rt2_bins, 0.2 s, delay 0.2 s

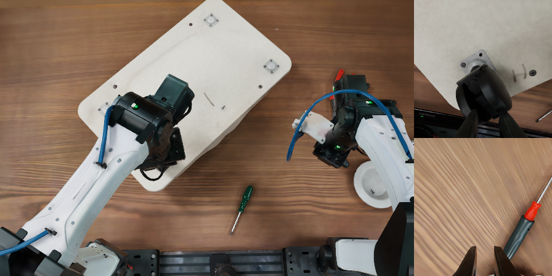R 252 -253 95, 1 1 -100, 82 -57 0, 13. L 220 127 187, 2 4 -100, 20 -98 -4, 16. Camera 33 26 909, 30 0 -95, -2 -100 -1

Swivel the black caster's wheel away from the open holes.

0 113 99 120 129 126 78 221 128 129 128 128 130 108 211
